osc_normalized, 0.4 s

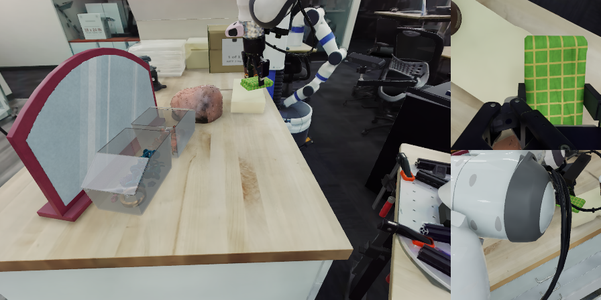R 662 -132 132, -1 -23 -97, -88 46 -10, 64. Camera 271 629 393, 48 -67 -56, -82 -57 -1

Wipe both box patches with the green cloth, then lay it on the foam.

[0.281, -0.340, -0.194, -0.078, -0.088, -0.546, 0.46]
